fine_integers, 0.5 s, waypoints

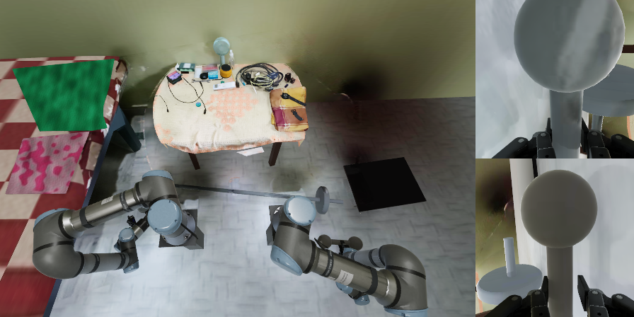R -62 -668 43, 92 -9 -39, -38 7 -92, 39. L 213 519 58, 81 -46 -36, 35 -11 93, 33. Camera -199 -15 1469, 48 -2 -88, -5 -100 -1
-6171,-66768,4343,-14097,15961,-10304,3870,21263,51898,5825,16873,10637,6394,3304

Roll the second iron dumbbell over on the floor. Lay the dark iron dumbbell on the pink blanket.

-6596,-66584,4859,-14211,15990,-10270,3872,21218,51931,5477,16757,10647,6405,4
